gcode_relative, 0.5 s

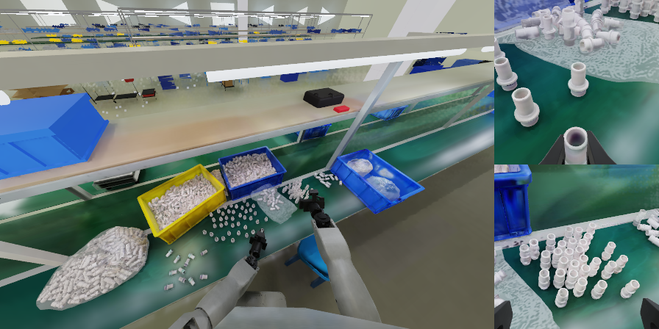R 600 -312 228, 89 -9 -44, -1 -99 16, 89. L 463 -37 39, 89 -36 -29, -37 -93 -1, 15. Base. Camera 157 61 980, 69 0 -72, 1 -100 1

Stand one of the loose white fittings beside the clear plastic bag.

T2 G91 G1 X0.0 Y-0.4 Z-5.4 A-0.2 B0.0 C-0.5 S6.0
